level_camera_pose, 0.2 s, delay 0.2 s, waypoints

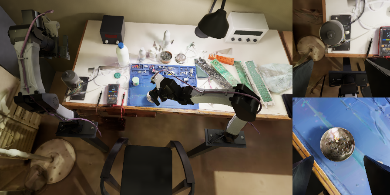R 72 908 444, -57 65 50, 65 0 76, 86. L -420 678 535, 1 88 48, 100 1 -4, 87. Camera 984, 1 91 42, 100 -1 0
R518727361443565550565500576086 L395670384501588548600501496087

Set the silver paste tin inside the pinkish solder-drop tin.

R515732362443565549565500576087
